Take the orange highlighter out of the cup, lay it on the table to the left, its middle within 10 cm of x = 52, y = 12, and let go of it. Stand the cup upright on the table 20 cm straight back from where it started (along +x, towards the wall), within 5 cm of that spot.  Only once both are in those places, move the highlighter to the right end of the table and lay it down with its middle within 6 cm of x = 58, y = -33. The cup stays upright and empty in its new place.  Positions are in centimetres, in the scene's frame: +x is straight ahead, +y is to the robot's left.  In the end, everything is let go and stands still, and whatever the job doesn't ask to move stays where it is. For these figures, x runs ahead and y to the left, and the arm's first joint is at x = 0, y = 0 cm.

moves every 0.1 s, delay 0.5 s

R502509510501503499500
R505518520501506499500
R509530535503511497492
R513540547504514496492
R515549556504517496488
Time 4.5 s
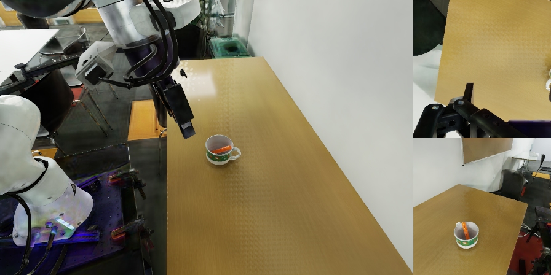C546 R491570324527596488460522589085e355509313

R516554560505519496494
R518557563505521495489
R519558563506521495494
R519558562506522495489
R520558561506522496494
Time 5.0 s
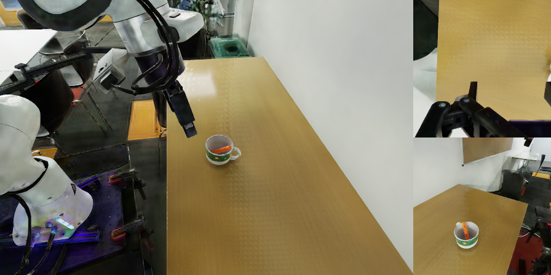C546 R493580335528595487472521594075e360507316

R522558560506522496490
R524557560505521495494
R527557561505521495488
R528558563506521495493
R529560562506521496490
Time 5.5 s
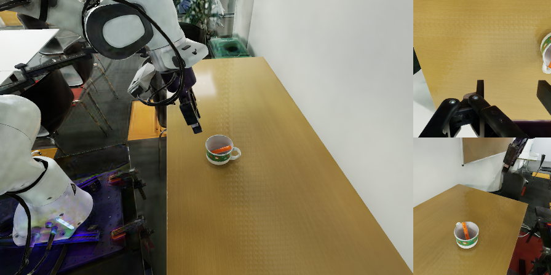C546 R498601360530594486498516599057e375501325

R530562562507521496500
R530561557507520497500
R529560551507519497500
R526555542505517498500
R524550534504515497500
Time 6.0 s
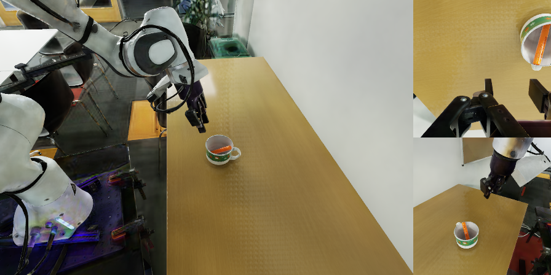C546 R503623381532593481525511596044e400501335

R522543522502511497500
R521536513500508497500
R516523506499506498500
R513511503499504498500
R510502502499502498500
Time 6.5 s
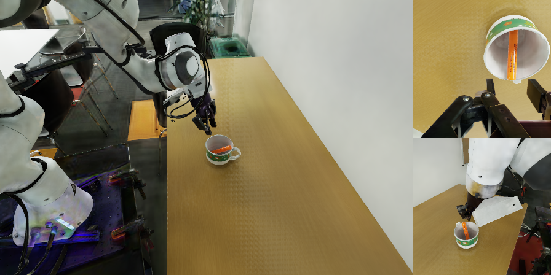C546 R510642397531593482544502590041e426508339

R507498501498501497500
R506497500498501497500
R504497500498501498500
R503498500
R503499500
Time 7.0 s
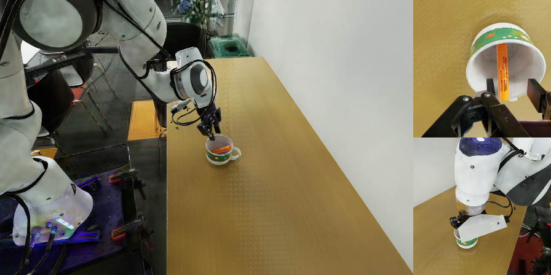C546 R514654401530594482551500586041e438516343

hold
hold
hold
hold
hold
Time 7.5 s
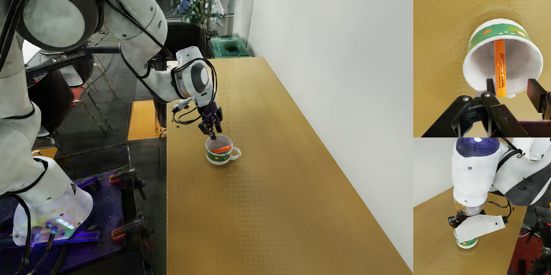C546 R515653402532593480552500585041e439516344

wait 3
R503508498
R507517496500498500500
R510526495
R512532495501497500500
R513535498502497500500
R513535500503497501500
R512530501503498501500
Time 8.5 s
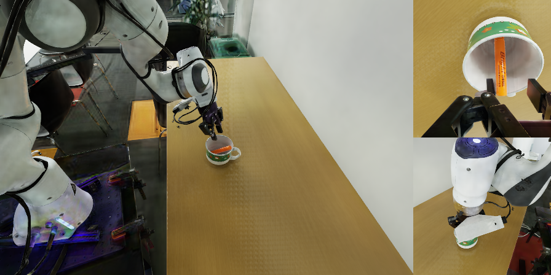C546 R516654401532593480552501586041e440517344

R511525503503499500500
R509518504503499500500
R506513505503499500500
R504508506503499500500
R502504506503499500500
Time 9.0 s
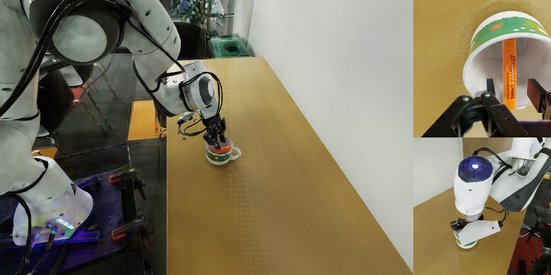C546 R520666397532592479549503587041e446523346

R501501505503499500500
R500500505503499500500
R500500504503499500460
R500500504503499500460
R499500503502500500462
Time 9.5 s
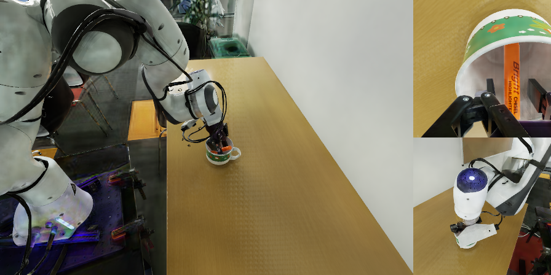C546 R523671396532592479549503587041e450527347

R499501501502500500471
R498501501501500500479
R498501500501500500482
R497501500500500500482
R497501499500500500482
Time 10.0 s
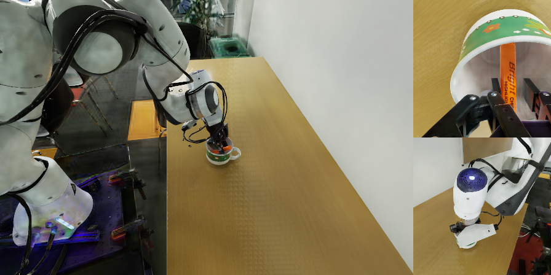C546 R523671397533592481549501587021e450527347

R497501499
R497500499
R497500499
R497500499
R497491499
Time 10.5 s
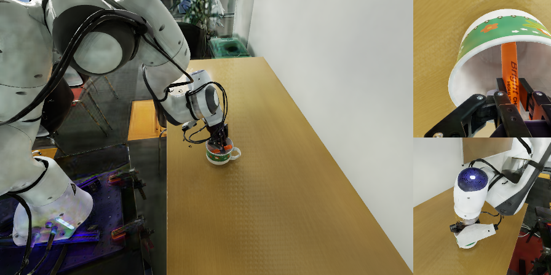C546 R523671398533593481548500587018e450527347

R497482499
R498467499
R498452499
R499440499
R499433496
R498436491497499501490
R497441488496499502490
R496459488496499502490
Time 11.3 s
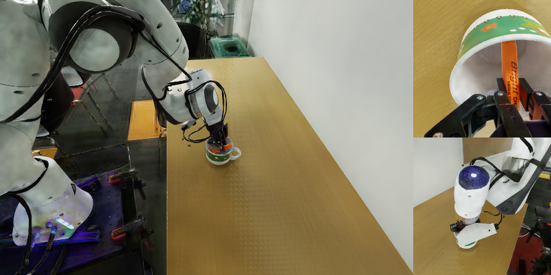C546 R523667399533593483549499587018e447524346

R495474489496499503490
R495487490497499503490
R496493491497499503490
R497493492497499503490
R499492493497499502490
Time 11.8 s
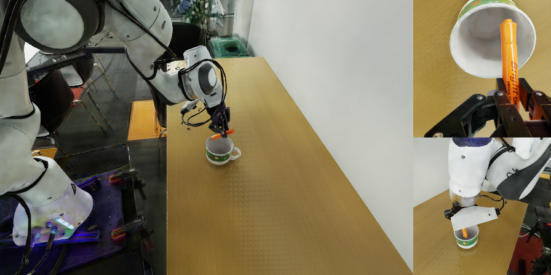C546 R524647400535592484549497587018e439516343

R500492494
R500493496
R500496498
hold
hold
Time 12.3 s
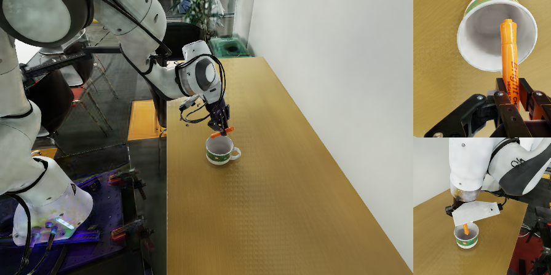C546 R523646399534593483549498587018e436514342

hold
hold
hold
hold
hold
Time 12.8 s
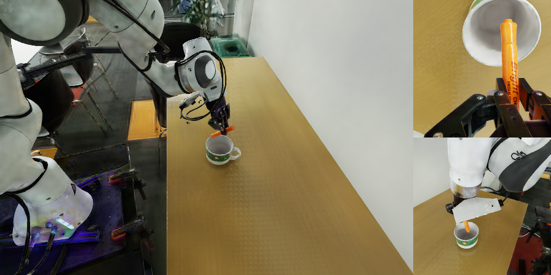C546 R523644397533592481548501587018e435513341

R489501494505508503490
R478501487510515507490
R468501480515521509490
R463499476518524509490
R461502474519525509490
R460505474518526509490
R461512476518527509490
R463517478518527509490
R469525481519527508490
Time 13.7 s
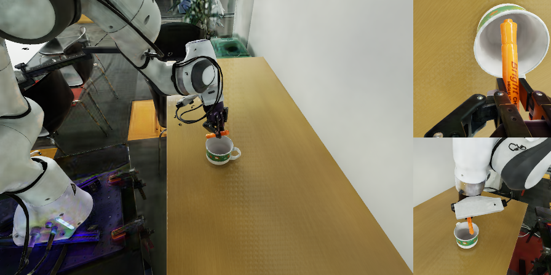C546 R515646393520597487565497576018e433511339

R474530484518527508490
R482536488518527508490
R488541493518527509490
R495548499517524508490
R500553503515521507490
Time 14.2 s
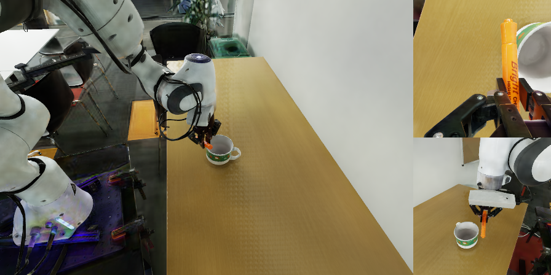C546 R500651384503600506588495547018e428508333

R504553507511514504490
R506552510507508502490
R508543512505504500490
R511535511503502499490
R512527510
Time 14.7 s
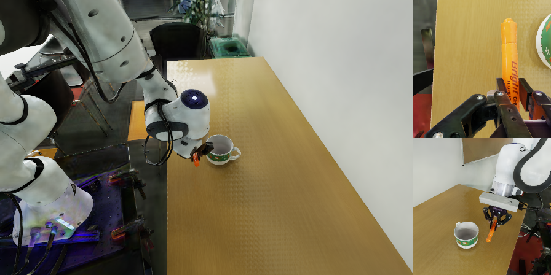C546 R493665378497597526599499516018e436512326

R512521508
R512515507
R511510506
R510507505
R510506504
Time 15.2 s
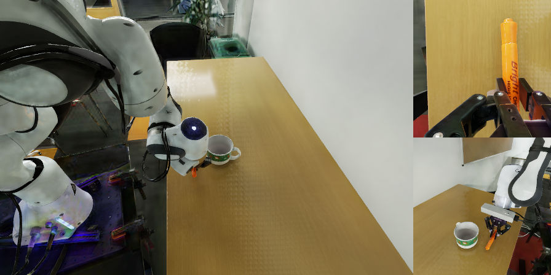C546 R491679379495595532600502509018e449522321

R509506504500501498522
R509506504500501498522
R507506504500500499522
R505505503500500500514
R503503501500500500506
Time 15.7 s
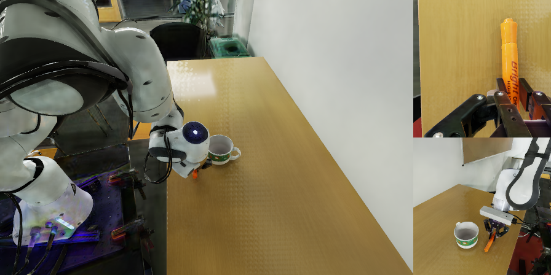C546 R492681380495595532600502509018e452525321

hold
hold
hold
hold
hold
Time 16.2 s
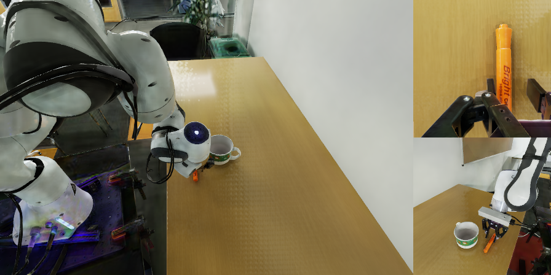C546 R494683381497595532600500509040e453526322

hold
hold
hold
hold
hold
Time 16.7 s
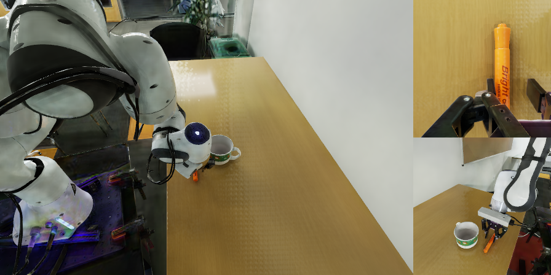C546 R494683381497595532600500509040e453527322

hold
hold
hold
hold
hold
hold
R498499500
R498499501
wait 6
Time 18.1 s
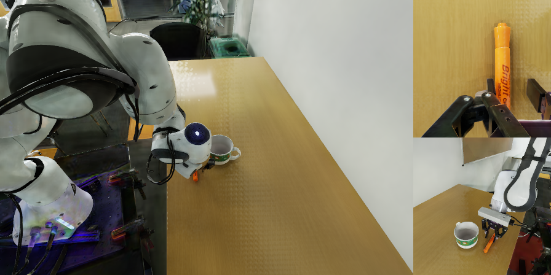C546 R494683380497595532600501509040e453526322

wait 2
R500486500499501500500
R500473500498501499500
R500453499494501498500
R498437497490500497500
R498423498486500496500
R498413501484501494500
R505427517483501494500
R511444530484501493500
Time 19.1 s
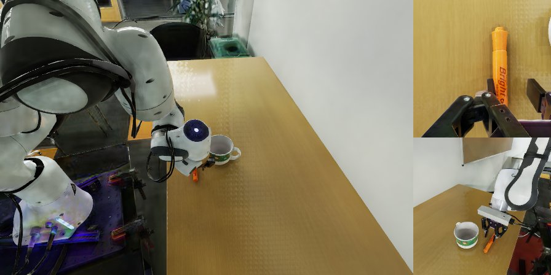C546 R495680381498595532600499508040e450523324

R515476536486501495500
R520502539489501497500
R522519534491501499500
R523528531493501500500
R520526522495501501500
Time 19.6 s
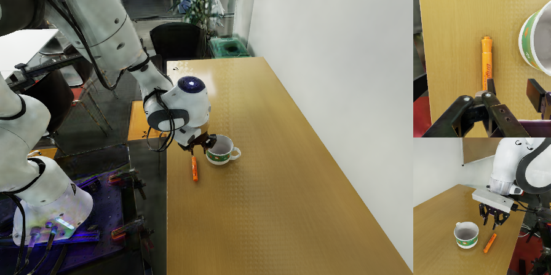C546 R497655384504599516599494509040e428508334

R516521514497500501500
R512515507
R509510504
R508507503
R507507504
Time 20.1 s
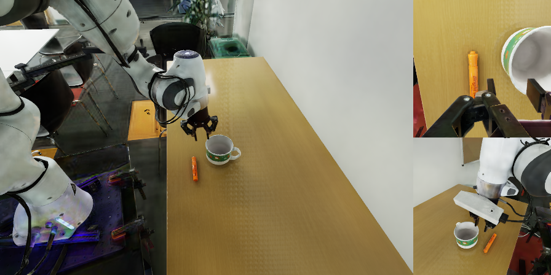C546 R501652397511599503599489508040e426508340

R505507504
R503506503
R502504502
hold
hold
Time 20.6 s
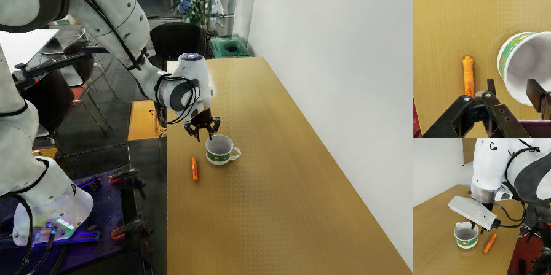C546 R503654398511599502599489508040e430510342

R499498499
R499498498
R499498498
R499498498
R499498499
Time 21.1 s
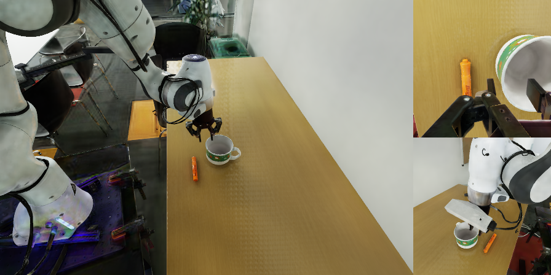C546 R504656399510599501599490508040e433512343

R499498499
R499498499
R499498498
R500508498
R501518498
R502528498
R503537500
R504537504
R505535506502502500500
R507528508502502499500
R507522509503502499500
R507515510503502499500
R506511509503502499500
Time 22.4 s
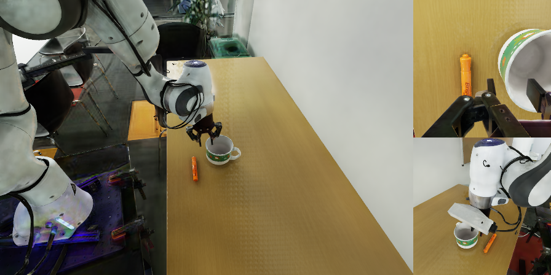C546 R504663396510600499599491511040e436514345

R505508509502502499500
R504507508502502499500
R504507508502502499460
R503507507502502499460
R503507506502502499463
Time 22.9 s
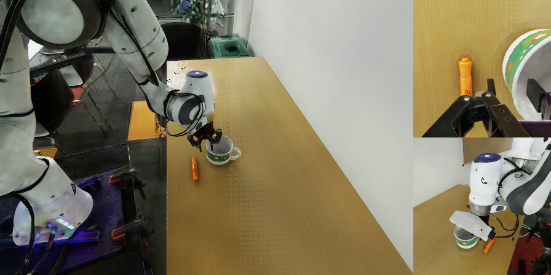C546 R504668396509600499599491511040e440518347

R502505504502501499472
R502503502501501499481
R501501501500500500490
R501500500500500500494
R500500499500500500494
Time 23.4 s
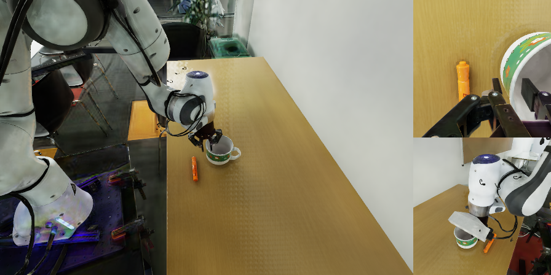C546 R505669397509600500599491510024e440518348

R500500499500500500494
hold
hold
hold
hold
